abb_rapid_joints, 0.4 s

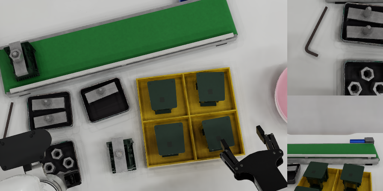R joints -59 115 -135 -106 13 -4 -17, 246 -167 116, 84 11 -53, 13 -99 0, 62. L joints -41 -89 160 103 -33 -66 -91, 262 179 37, 21 1 -98, 4 -100 0, 32. Camera 166 35 950, 23 -5 -97, -22 -97 0
T_ROB_R: MoveAbsJ [-58.7,115.2,-135.3,-105.6,12.9,-3.7,-16.8], vmax, fine, tool0;
T_ROB_R: g_MoveTo 62.0;
T_ROB_L: MoveAbsJ [-40.5,-89.2,159.8,102.7,-33.4,-66.2,-91.3], vmax, fine, tool0;
T_ROB_L: g_MoveTo 32.3;

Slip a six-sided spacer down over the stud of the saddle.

T_ROB_L: MoveAbsJ [-36.9,-91.9,158.1,99.4,-31.1,-65.6,-87.7], vmax, fine, tool0;
T_ROB_L: g_MoveTo 0.0;
